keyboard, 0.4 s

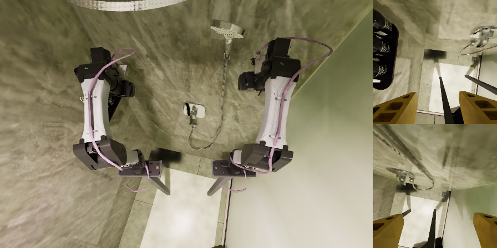R 259 549 463, 2 86 51, 100 -1 -2, 76. L -279 593 469, 3 90 43, 100 1 -8, 45. Camera 856, -2 89 46, 100 2 0

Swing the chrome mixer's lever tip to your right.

R> a18 r12 w1 i13 e1 l2 x1 L> d38 f69 w12 i5 e14 j4 x45
